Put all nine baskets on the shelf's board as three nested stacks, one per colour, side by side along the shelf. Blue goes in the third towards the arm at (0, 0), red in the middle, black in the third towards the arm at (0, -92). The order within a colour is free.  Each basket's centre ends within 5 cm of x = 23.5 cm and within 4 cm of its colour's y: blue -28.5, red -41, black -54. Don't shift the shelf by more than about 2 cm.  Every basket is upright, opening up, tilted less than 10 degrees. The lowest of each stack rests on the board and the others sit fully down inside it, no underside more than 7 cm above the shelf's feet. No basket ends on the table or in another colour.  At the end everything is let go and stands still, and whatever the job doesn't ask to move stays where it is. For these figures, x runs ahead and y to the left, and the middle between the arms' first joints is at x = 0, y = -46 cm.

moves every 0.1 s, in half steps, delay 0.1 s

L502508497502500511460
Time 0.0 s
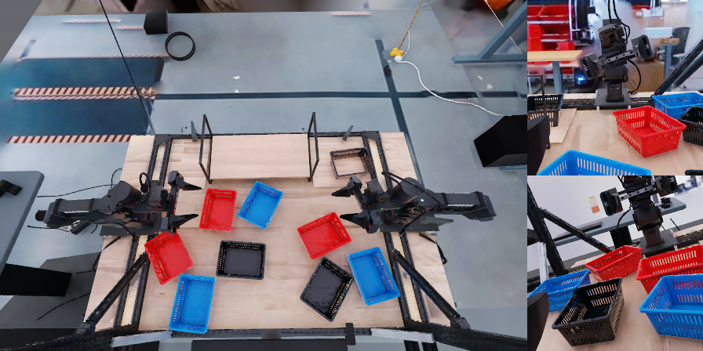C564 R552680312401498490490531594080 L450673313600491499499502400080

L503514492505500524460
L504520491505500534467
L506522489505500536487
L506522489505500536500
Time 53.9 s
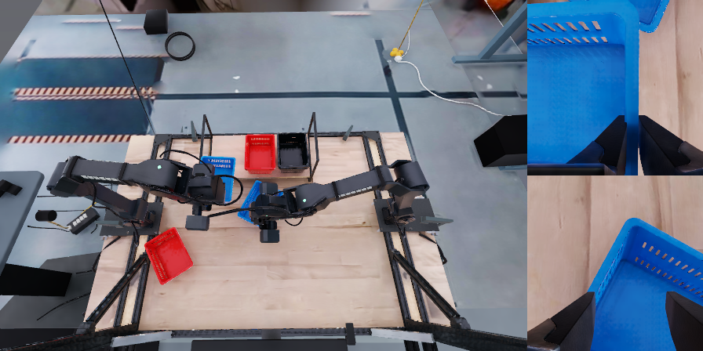C564 R490702312442580515500481598034 L458680318524595519495521402005

R489504494500522513500 L510498570
R491504496500522513500 L509502572500498500496
R491506496502522511500 L507504570
R491506498502522511500 L505506569501498498496
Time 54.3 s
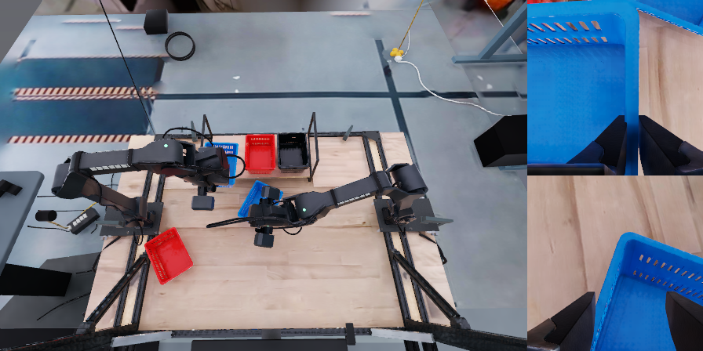C564 R487703311439575525517481597034 L460680332524595519496520402005

R491506496502520511500 L505508569
R490504497502520511500 L505512564500498500496
R492504497503518510500 L505512554
R496502499501514508500 L503510542500498500496
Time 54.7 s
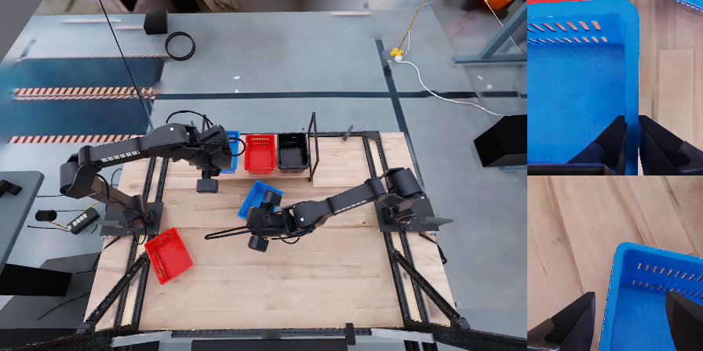C564 R485704310437569536533481593034 L461682347524595519498520402005

R497502500501506506500 L501504526
R498502499500506503500 L501504518
R498504499502506501500 L500506520
R498502499502508504500 L500506523
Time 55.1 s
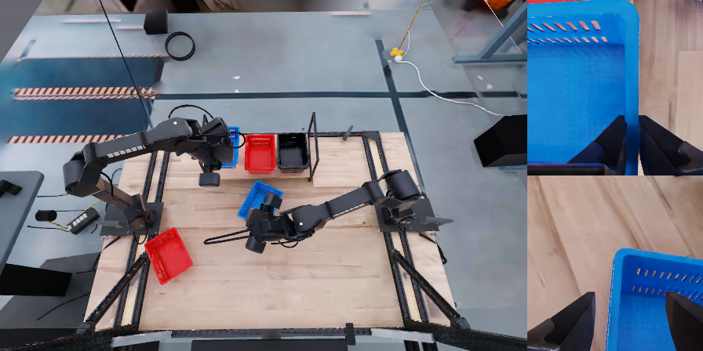C564 R485704310437567539537482591034 L461684351524595519499520402005

R498502499502506504500 L500506517
L500504513
R497502500499504502500 L500502510500498500496
L501502508
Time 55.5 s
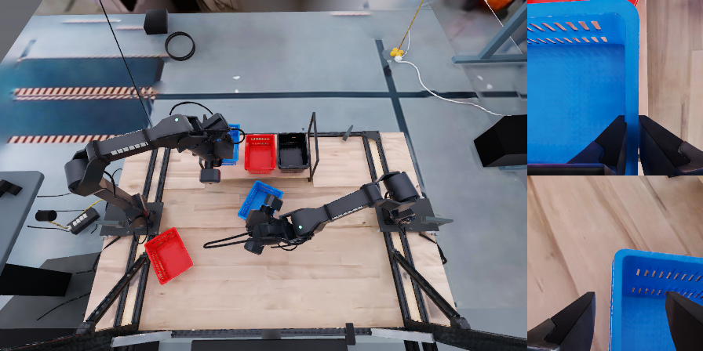C564 R484704309437565542541481589034 L461685354524595519499520402005

R498500499500504503500 L501502508
L500502510
L500502510
L501500506
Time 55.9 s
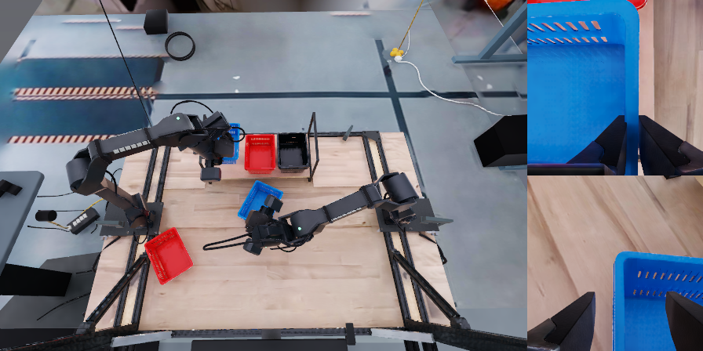C564 R484704309437564544543482589034 L461685356524595519500520402005

hold
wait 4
R500504500 L500520500
R499510502 L502538501
R500512500 L500550500
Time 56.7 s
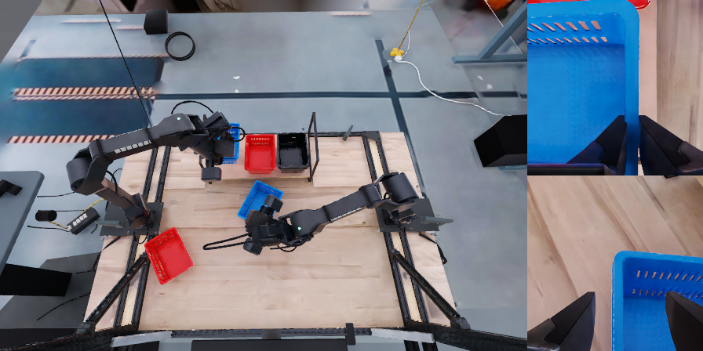C564 R484705309437564544543482588034 L461688357524595519500520402005

R498512499 L502548501
R498512499 L502548501
R498512499 L500548500
R498524499 L500544500
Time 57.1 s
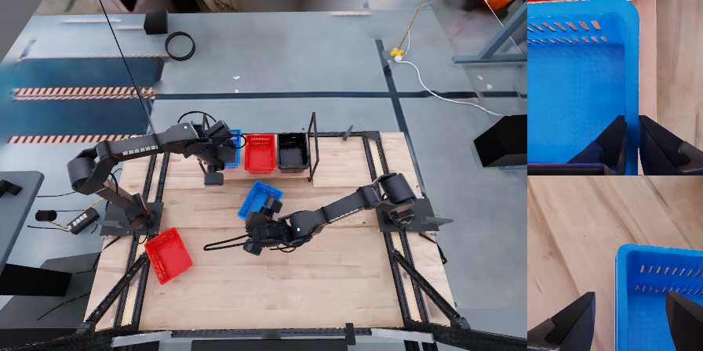C564 R484707309437564544543482588034 L461698357524595519500520402005

R500538500 L500540500
R500540500 L500532500
R500532500 L500528500499498502496
R498520499 L500518500
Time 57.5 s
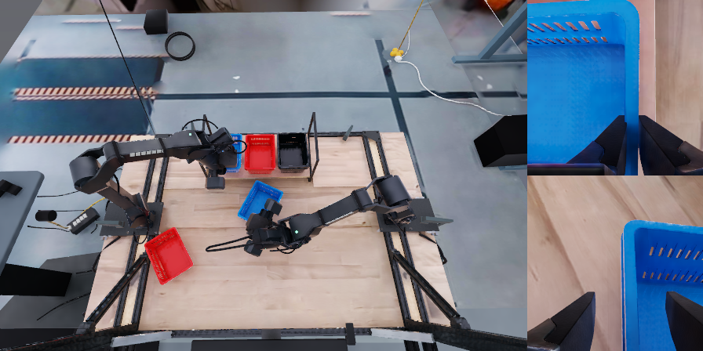C564 R484714309437564544543482588034 L461704357524595519499520402005

R498512499 L500512500
R500508497500500500467 L500506500500500500520
R501504498500500500467 L498504499500500500520
R500500500500500500478 L498502499500500500516
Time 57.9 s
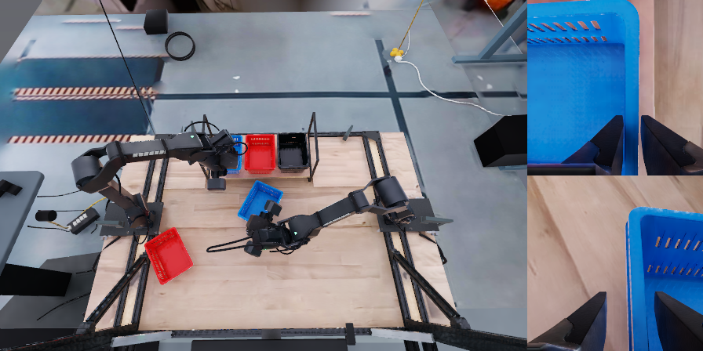C564 R484716309437564544543482588014 L462706357524595519500520402015

R500500500500500500495
R500500500500500500495
R500500500500500500495
hold
R500464500 L500478500
R502430501 L497458500
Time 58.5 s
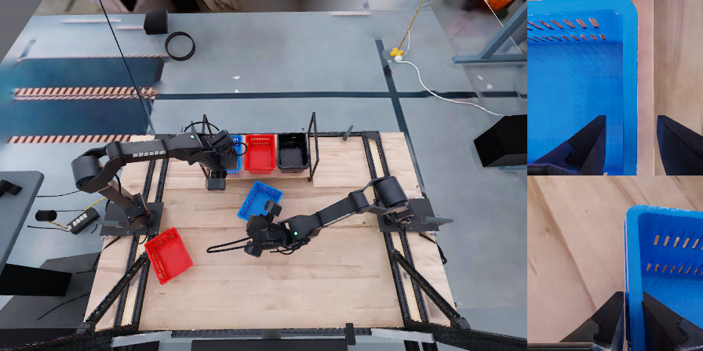C564 R484716309437564544543482588006 L462706357524595519500520402024

R500398500 L500438500
R503388500 L500432500
R502428501 L500456500
R500474500 L500484500
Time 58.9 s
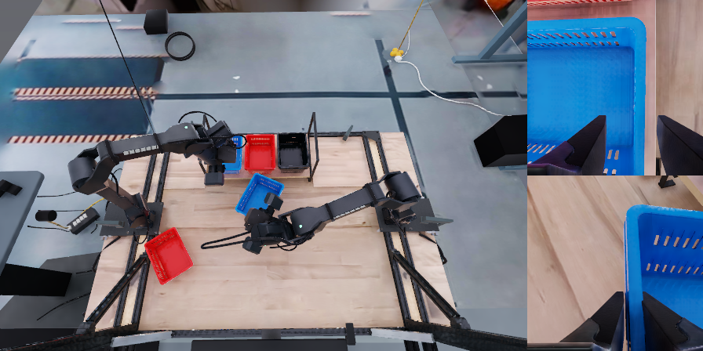C564 R484698309437564544543482588006 L462695357524595519500520402024

hold
hold
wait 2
L491504478500496500510
L484504458500492500510
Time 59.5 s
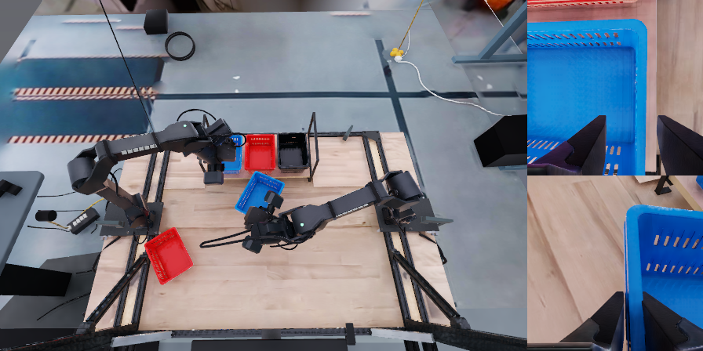C564 R484696309437564544543482588006 L461694356524595519500520402028

L477506440500490497506
L478506436500488497500
L475508434500488497500
L475506434500488497500
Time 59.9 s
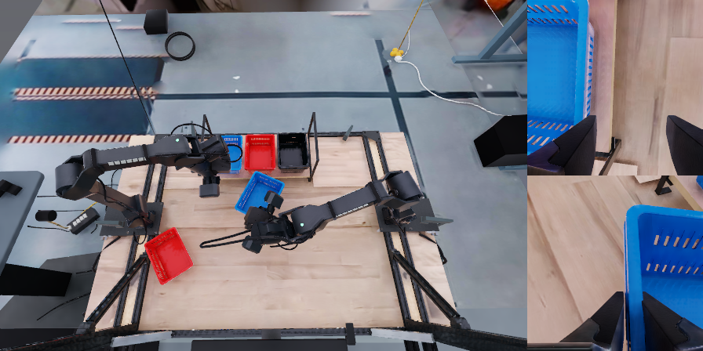C564 R484696309437564544543482588006 L457695343523595521508520402034

L475506434500488497500
L475506434500488497500
L475506434500490497500
L475506434500490497500
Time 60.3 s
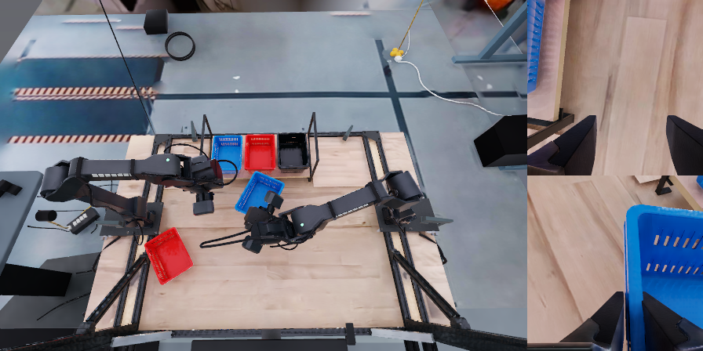C564 R484696309437564544543482588006 L452696331523595523515520403034

R484482501500490500495 L474508435500488497500
R468464503502482501495 L475506434500488497500
R459454514503472500495 L475506434500490497500
R462450524503470500495 L475506434500490497500
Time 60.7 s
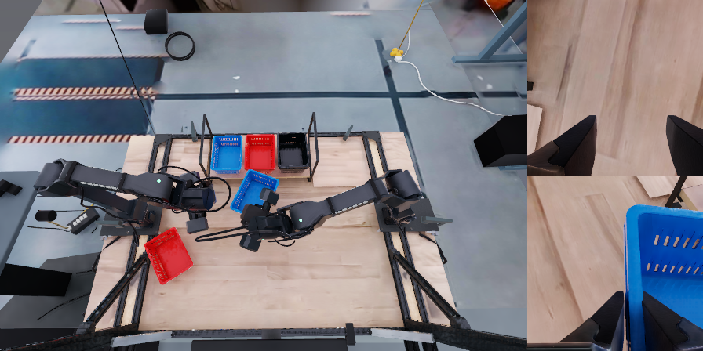C564 R479691310433564537534482592006 L446697316523594525524520405034

R467456538503470500495 L474508435501488498500
R471460548504474501495 L473508432501488498500
R478472556503478500495 L475508434500488497500
R479478562502480501495 L475508434500488497500
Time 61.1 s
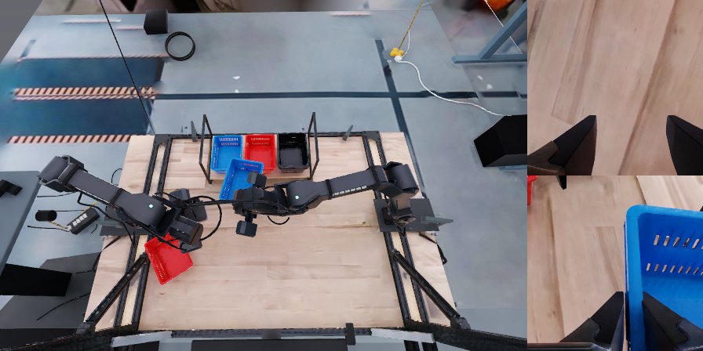C564 R473684318428564526518481597006 L442699305522593528531521407034

R479488564502484501495 L474510435500488497500
R479492567502488501495 L475508434501490496500
R479498567503490500495 L477508435501488496500
R479498564500490500495 L477510435501488498500
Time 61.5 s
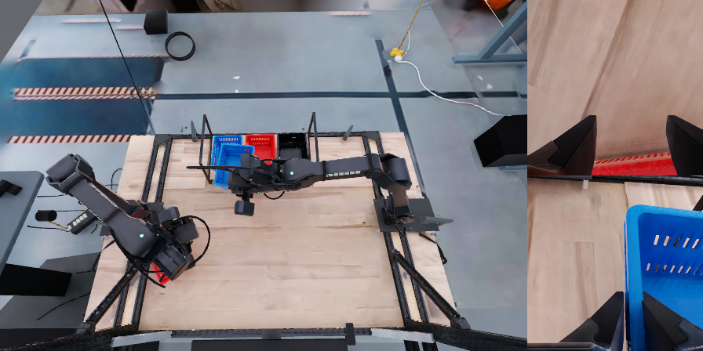C564 R469682332425564518507481598006 L436701290522593531539521410034

R477504563500492500495 L475512434501488498500
R476506565501494498495 L474512435501488498500
R486502539 L484506461500492497500
R488502533502496501495 L487506468500492497500
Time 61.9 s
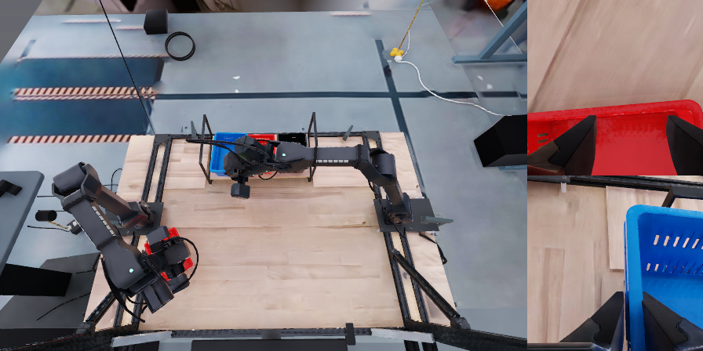C564 R465683343425565515504482598006 L432703279521592533546521414034

R485504534 L485508464501492498500
R484508541 L484508458501492498500
R492502524 L492504477
R492502517 L493504482500498500500
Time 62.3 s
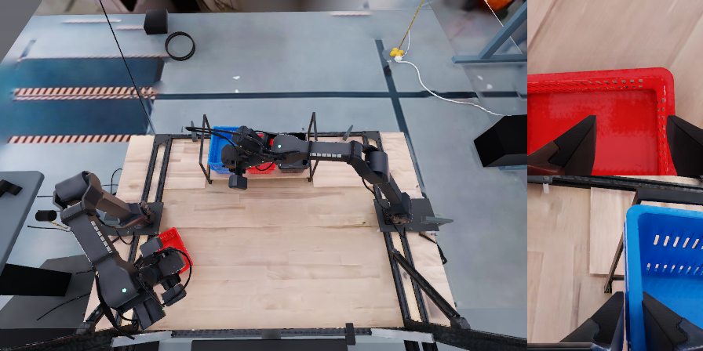C564 R462684350425564514503482598006 L429704273520591535551521416034

R492502517500496500495 L493506480500496500500
R492502521 L491506478
R494502515 L495504484498496499500
R494502511 L494504488
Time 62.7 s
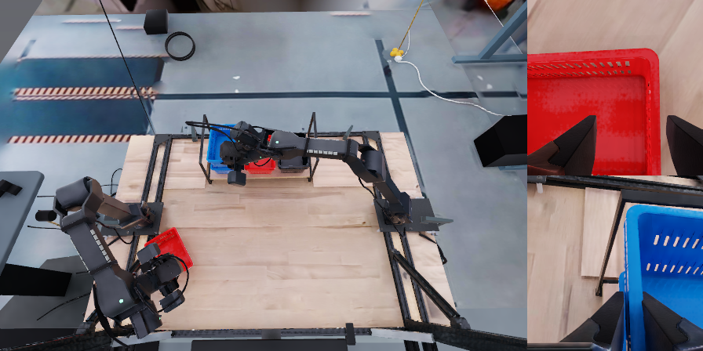C564 R460685354424564513501482598006 L428705269520591536552521417034

R496502509 L496502489500496500500
R497500508 L497502490
R497502508 L497502490
R497502508 L497502490500498500500
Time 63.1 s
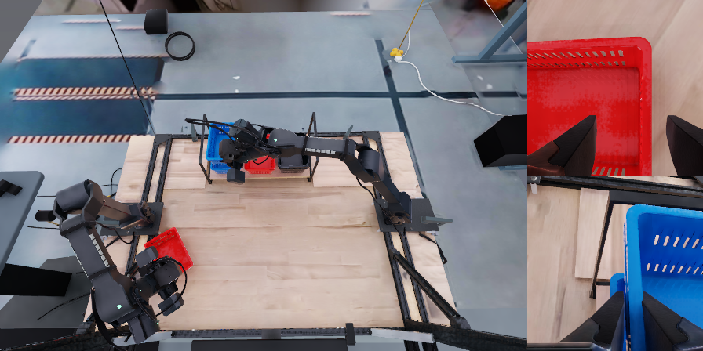C564 R460685355424564513501482598006 L427706267519591536554521418034

R496500509 L497502490
R498500506 L498502493
L498500499
hold
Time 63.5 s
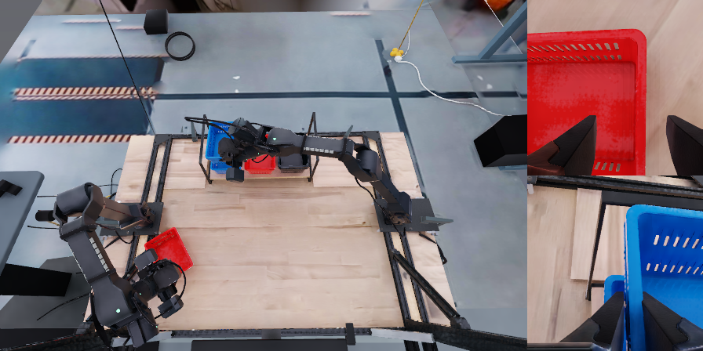C564 R459686356424564513501482598006 L426706266519591536554521419034

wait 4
R497514500 L502514501
R492528497497498500495 L504528501500504500500
R494546498 L503538502
R497556500 L502542501
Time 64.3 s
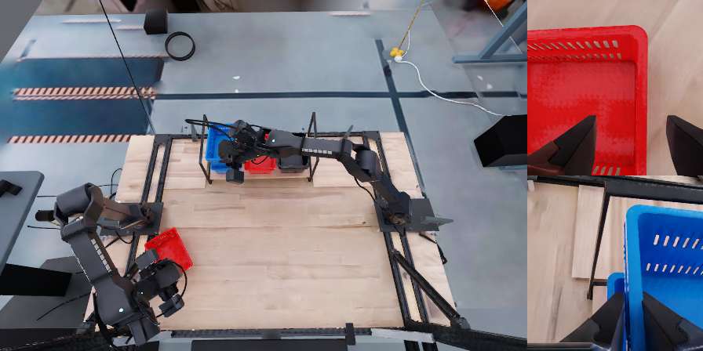C564 R458690356424564511500483599006 L427711266520591536553521418034

R499554502 L499538502
R499546502 L500532500
R497528500 L501522498
R497518500 L500514500
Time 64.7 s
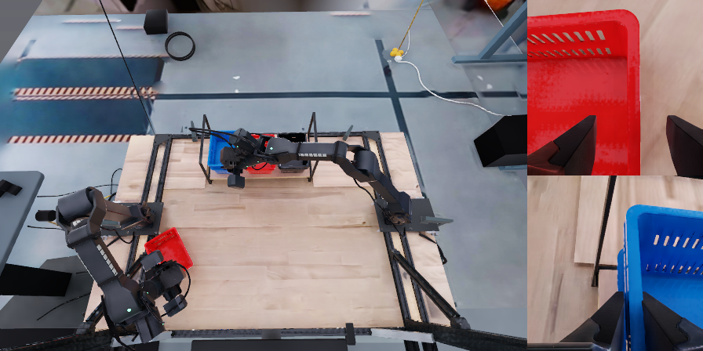C564 R458699356424564511500483599006 L427716266520591536553521418034

R500510500500500500519 L500506500500500500467
R500504500500500500519 L500502500500500500467
R500500500500500500516 L500500500500500500479
hold
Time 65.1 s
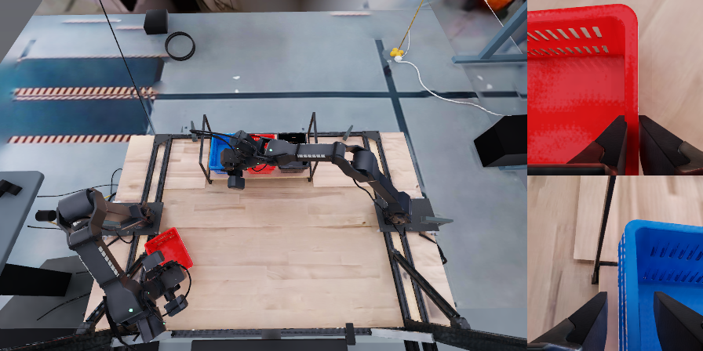C564 R458701356424564511500483599023 L427718266520591536553521418005

hold
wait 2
R501478498 L500466500
R503456500 L499432502
R502436501 L500400500
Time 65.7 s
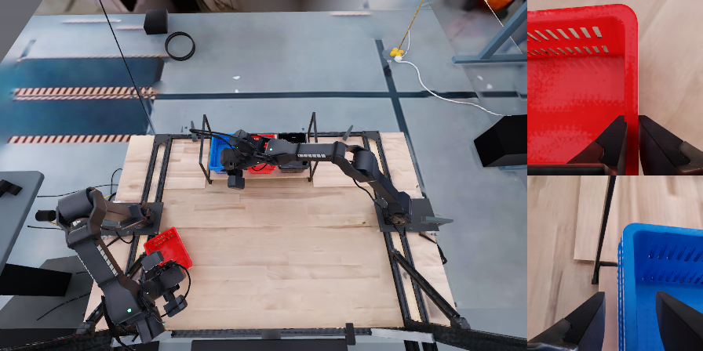C564 R458698356424564511500483599024 L427714266520591536553521418005

R502430501 L500390503
R503458500 L500432503
R502484501 L500478500
hold
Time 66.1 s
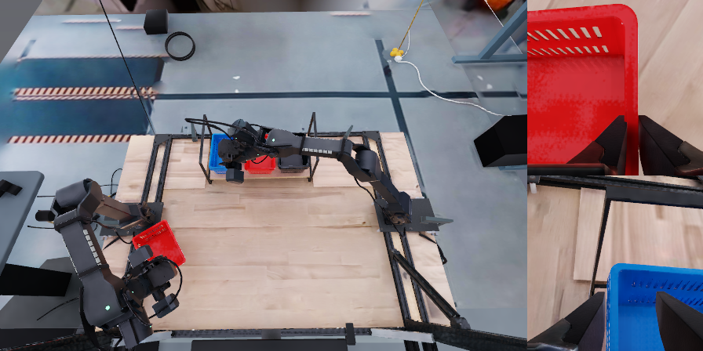C564 R458687356424564511500483599024 L427697267519591536553521418005

hold
hold
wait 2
R522498491500500497510 L514492518500504500496
R542494484498500496510 L528484536501510498496
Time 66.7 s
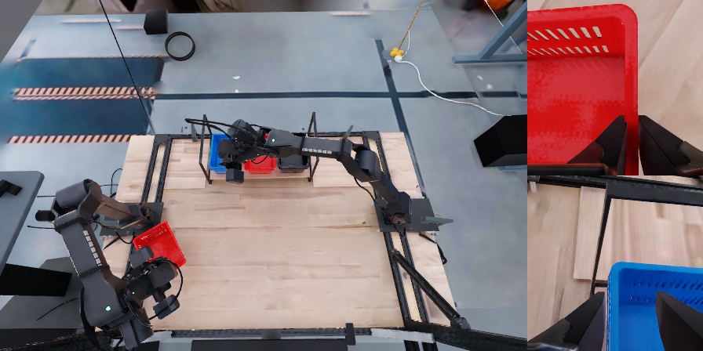C564 R460688356425565511500483599027 L427697267520591536553521418005

R557494480498500493507 L538480549501512498496
R563492480498500493500 L543478552500514500496
R566494479496502492500 L544478555500514500496
R568496476495502494500 L544478555502514501496
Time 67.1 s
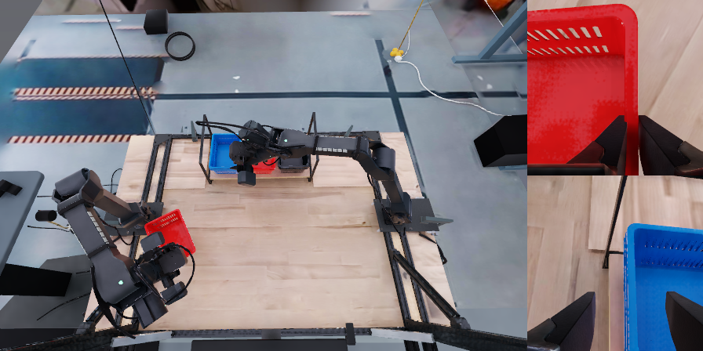C564 R472686351427568510499485599034 L436693277523591533545521413005

R567494478496502495500 L542480557502512501496
R568496479498500493500 L544480555500512500496
R567496478498500493500 L542480557501512498496
R568498476496500492500 L542482557501512498496
